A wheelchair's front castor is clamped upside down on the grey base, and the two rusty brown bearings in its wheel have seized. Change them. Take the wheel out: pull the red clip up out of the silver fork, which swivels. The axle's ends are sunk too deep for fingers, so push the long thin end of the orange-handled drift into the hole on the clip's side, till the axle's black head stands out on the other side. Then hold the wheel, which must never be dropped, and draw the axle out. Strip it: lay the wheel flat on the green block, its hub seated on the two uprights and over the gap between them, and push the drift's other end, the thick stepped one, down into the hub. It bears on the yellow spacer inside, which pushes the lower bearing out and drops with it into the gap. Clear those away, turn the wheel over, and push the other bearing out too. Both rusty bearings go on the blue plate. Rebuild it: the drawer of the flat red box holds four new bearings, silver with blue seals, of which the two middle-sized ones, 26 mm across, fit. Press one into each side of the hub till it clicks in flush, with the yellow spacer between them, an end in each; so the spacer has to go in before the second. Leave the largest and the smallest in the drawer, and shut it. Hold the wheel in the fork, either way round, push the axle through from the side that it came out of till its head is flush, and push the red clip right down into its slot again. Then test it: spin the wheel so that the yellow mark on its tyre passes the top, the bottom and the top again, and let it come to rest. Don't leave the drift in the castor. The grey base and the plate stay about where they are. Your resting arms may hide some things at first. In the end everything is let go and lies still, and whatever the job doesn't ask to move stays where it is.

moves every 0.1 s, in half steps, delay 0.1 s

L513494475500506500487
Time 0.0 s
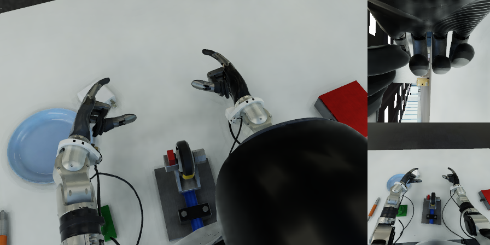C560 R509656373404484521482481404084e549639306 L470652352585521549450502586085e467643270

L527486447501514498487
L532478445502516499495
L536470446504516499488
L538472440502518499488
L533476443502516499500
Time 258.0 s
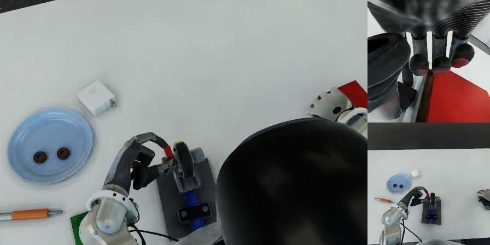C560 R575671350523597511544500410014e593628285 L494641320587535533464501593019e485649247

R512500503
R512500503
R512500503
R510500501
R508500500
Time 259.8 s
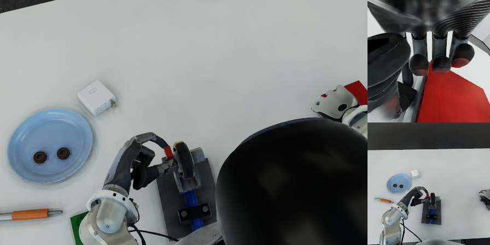C560 R578671352523597511542500409014e593627286 L494641320587535533464501593019e485649247

R496504499
R496504499
R497504497
R495504496
R497502497498498499514
R499500498
R500500500498498499511
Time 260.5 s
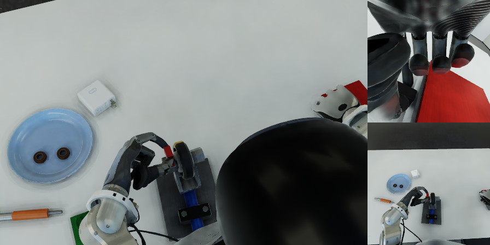C560 R578671352523597511542500409017e593627286 L494641320587535533464501593019e485649247

R502498501500500500506
hold
hold
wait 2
R501492498 L500504500
R501486498 L500508500
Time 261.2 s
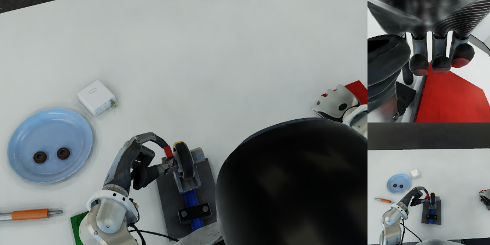C560 R578671352524597511542500409023e593627286 L494641320587536533464500593019e485649247

R500486500 L499508502
R498486499 L501510502
R499486498 L502512501500502500490
R499486498 L502510501
R498486499 L502510501
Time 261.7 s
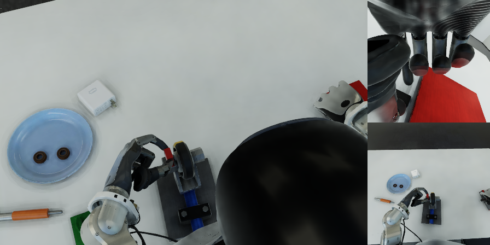C560 R578668352524596511542500409023e594626286 L494643320587536533464500593019e486648246

R498486499 L500512500
R499488498 L500512500
R499486498 L502512501
R499486498 L502512501
R501488498 L502510501
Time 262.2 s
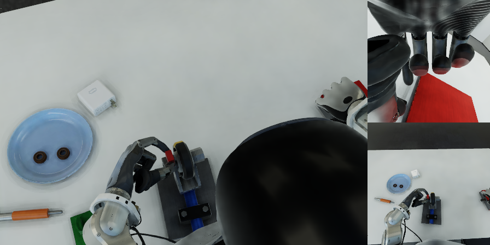C560 R578665352524596511542500409023e595624286 L494645320587536533465500594019e486648245

R501492498 L501512502
R501498498 L499514502e510500501
R498500499 L500512500e510500501
L501508498
L501506498
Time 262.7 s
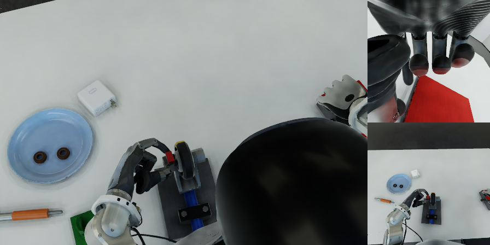C560 R579663352524596511542500409023e595624286 L495647320587535533465499594019e487648245

L501506498
L501506498
L501506498
L498506499
L498506499
L501506498
R468494487489500524500 L501504498496500499514
R437490474481502547500
R414482466476502562505 L498504499496500499515
R411482463475504566505 L499494502502500499508
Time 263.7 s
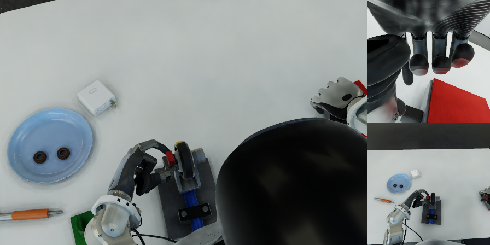C560 R572663349507600504541500409024e594625285 L495648320588536532465502594026e487648245

R411484461475504566505 L499494502
R411484461473504565500 L499494502
R413482463473504565505 L480486497
R413484461473502565500 L463478490
R413484461473502565500 L463478500501508511500
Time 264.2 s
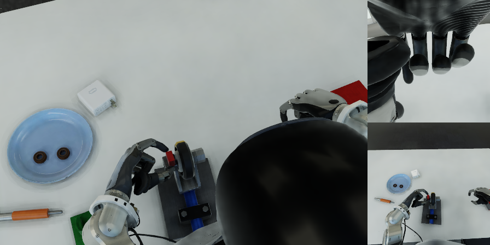C560 R551659341457589486537503407029e590632283 L493647320588536532465501594030e486648246

R411484461473502565500 L471482513498516520500
R410486458473502565505 L486492534495526534494
R409488456471502565505 L495504546490532543494
R409488456473502565505 L501510554488536549493
R409486456473500565500 L504514553486536550494
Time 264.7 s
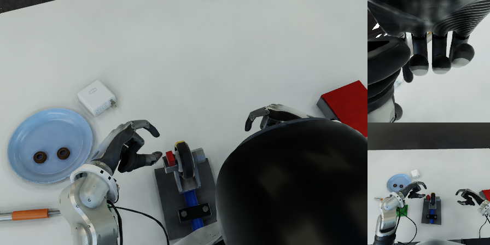C560 R532656334419553474532503405033e582641278 L489643326582555516484495599027e473647257

R407488455473500565500 L502514552488536551492
R407488455473498565500 L501512554488536551495
R437492466482498543500 L501510554490536551493
R469498477491496518500 L499510556490536551494
R488500484496496505500 L499510556489536553495
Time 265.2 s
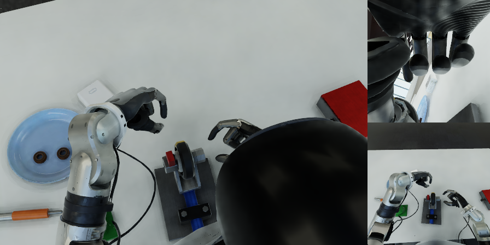C560 R516653328405511472528500404034e571647274 L492644339555583490516502599014e464636278

R489500487499496504500 L496510557489536553500
R489498487 L494508557489536553493
R489498487 L496508557490538551495
R492498492 L494506536493522533500
R495498495 L489506516496508513500
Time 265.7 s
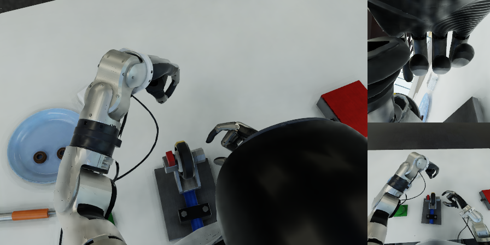C560 R515654326405510471529500404034e571647273 L494645351513595473541519589000e466621295

R497498497 L490498506
L495488509
L495486509
L495486509
L498486508
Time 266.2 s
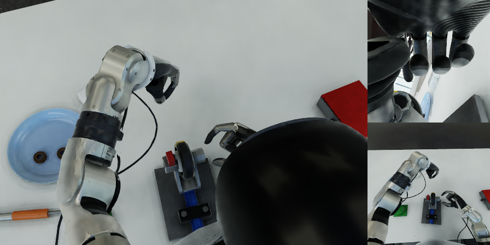C560 R514653326405509470530500405034e571647273 L493647351509595471542523588000e468619297

L498488506
L499494504
L498496501
hold
hold
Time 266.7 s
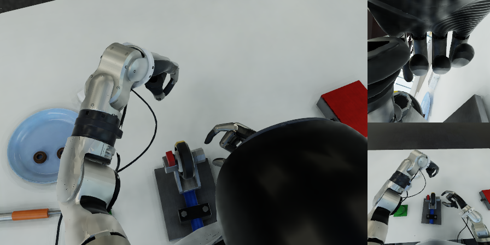C560 R514653326405509470530500405034e570647273 L492646352510596472542521588000e467618297

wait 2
R490500497
R483500495
R479502494
R487504496
R487502496499500498500
R487502496
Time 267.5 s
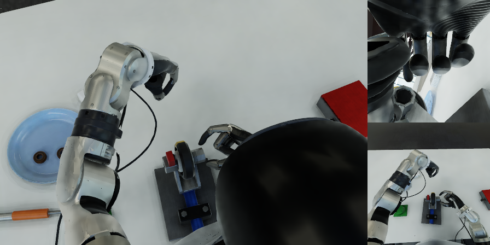C560 R511653325405508470530500405034e569647272 L492646352510596472542521588000e467618297

R484502498
R487502496
R490502497
R494500498
R498502501502500499481
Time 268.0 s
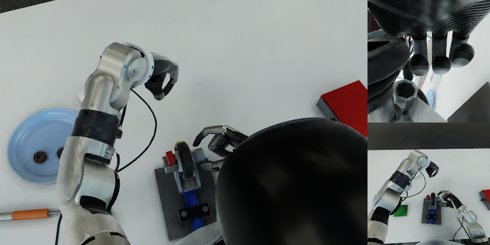C560 R509653324405507470530499404034e568648272 L492646352510596472542521588000e467618297

R501500502502500499481
R502502501501500498490
R500500500501500498495
R499502502502500499495
R500502500502500499495
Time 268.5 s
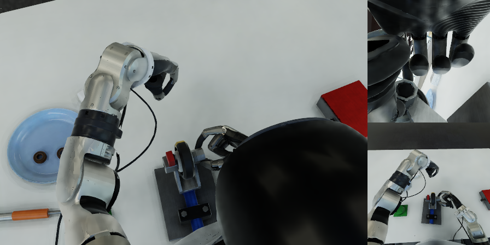C560 R509653324405508471529499404024e568648272 L492646352510596472542521588000e467618297

R500502500501500498505
hold
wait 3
L513502462500520500500
L523502425499540502500
L546498365500572500500
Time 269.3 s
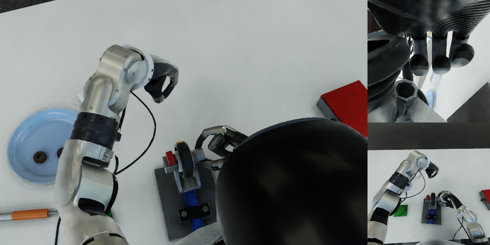C560 R509653324405508471529499404024e568648272 L492646348507596471546522586000e466620295

L563494329502594499500
L572492296503612497500
L576490282503618497500
L532500326498584499500e463508448
L483500391499538498500e445486443
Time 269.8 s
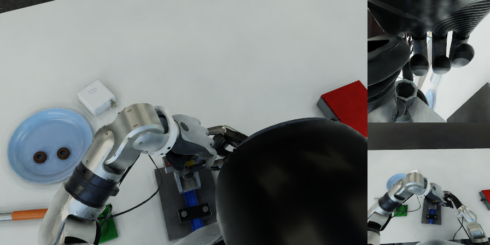C560 R509653324405508471529499404024e568648272 L505645310487596475591522536000e459629283

L422480466495482496500
L394456508496450493500
L364450562500426492540
L352462589501416490540e467450468
L403482566500442492532e483468485
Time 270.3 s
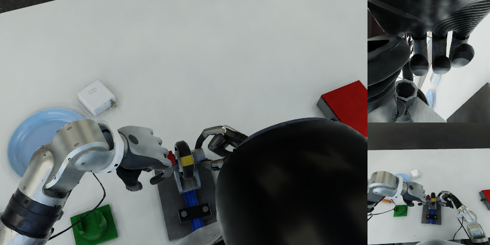C560 R509653324405508471529499404024e568648272 L483639308492596472580523556025e447621270

L453494528498472493514
L493502504500494494507
L496502501
hold
L499502498
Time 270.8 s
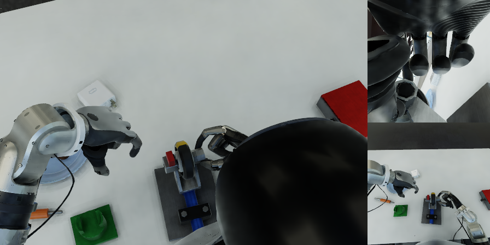C560 R509653324405508471529499404024e568648272 L474638314499596472569521569045e445617269

hold
hold
hold
hold
hold
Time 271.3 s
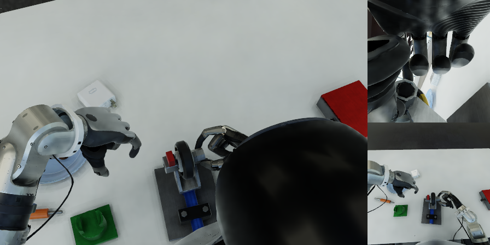C560 R509653324405508471529499404024e568648272 L474638314500596472569520570045e445617268

hold
hold
hold
hold
hold
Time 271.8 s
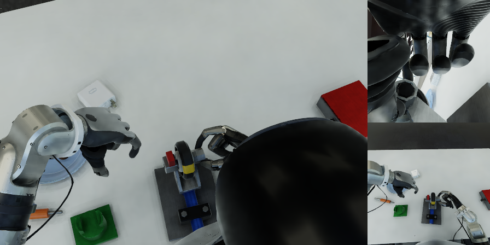C560 R509653324405508471529499404024e568648272 L474638314500596471569521570046e445617268

hold
hold
hold
hold
hold
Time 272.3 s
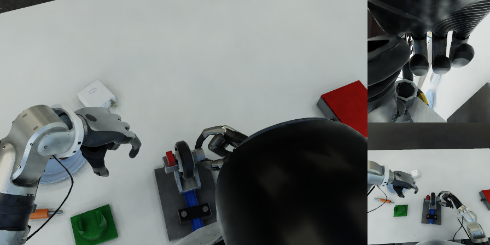C560 R509653324405508471529499404024e568648272 L474638314500596471569521570046e445617268

hold
hold
hold
hold
hold
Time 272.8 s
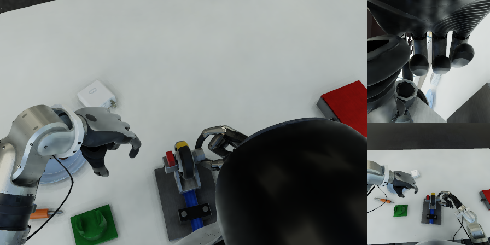C560 R509653324405508471529499404024e568648272 L474638314500596471569521570046e445617268

hold
hold
hold
hold
hold
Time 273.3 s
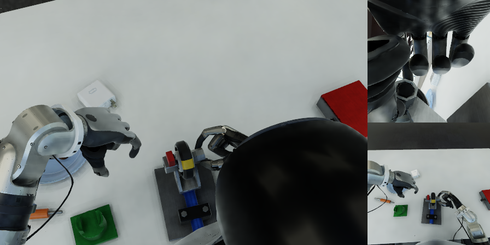C560 R509653324405508471529499404024e568648272 L474638314500596471569521570046e445617268

hold
hold
hold
hold
hold
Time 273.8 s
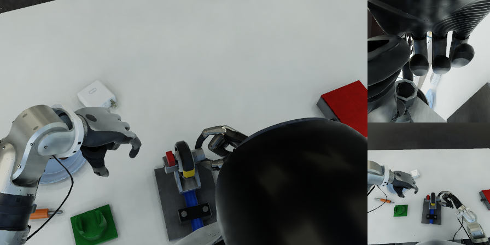C560 R509653324405508471529499404024e568648272 L474638314500596471569521570046e445617268

hold
hold
hold
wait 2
R500500500500500500514
R500500500500500500508
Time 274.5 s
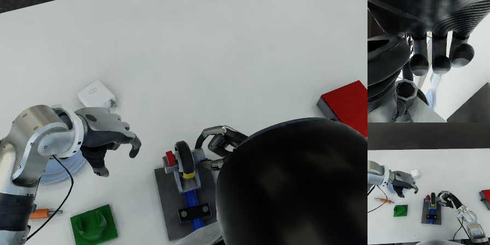C560 R509653324405508471529499404024e568648272 L474638314500596471569521570046e445617268

R500498500502500501514
R500492500503498503514
R517494505503498503507
R535496510
R549494518
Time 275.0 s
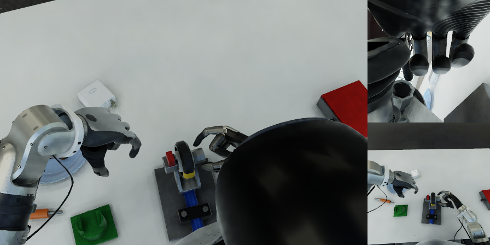C560 R510654325405509470530499405037e569647272 L474638314500596471569521570046e445617268

R551490518
R558476524501502502507
R559466527501502502507
R555464528
R534472518
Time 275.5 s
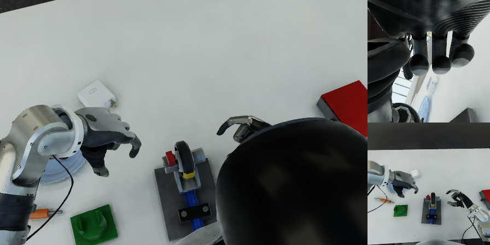C560 R522651329405510470530499405042e575645274 L474638314500596471569520570046e445617268

R545464523501500502505
R564454532502500501505
R552462529
R527478516
R510492507
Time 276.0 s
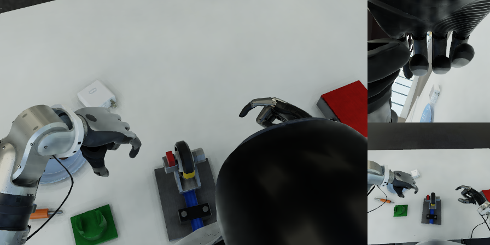C560 R531644333405510469531499405045e580643278 L474638314500596471569520570046e445617268

R509494505
R507494504
R507494504
R505496504
R503498503
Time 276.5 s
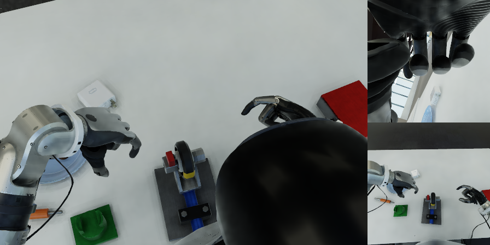C560 R532644334405509470530500405045e580642278 L474638314500596471569520570046e445617268

hold
hold
hold
hold
hold
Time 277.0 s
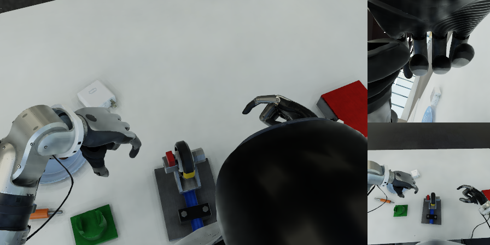C560 R532643334405509470530500405045e580642278 L474638314500596471569520570046e445617268

hold
hold
hold
hold
hold
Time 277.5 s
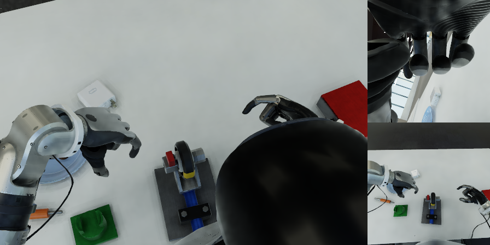C560 R532643334405509470530500405045e580642278 L474638314500596471569520570046e445617268

hold
hold
hold
hold
hold
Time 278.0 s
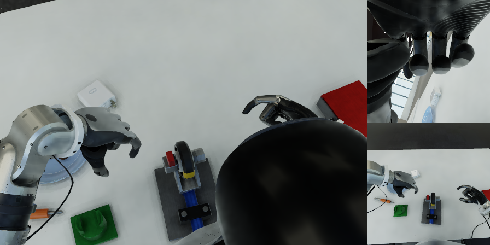C560 R532643334405509470530500405045e580642278 L474638314500596471569520570046e445617268

done
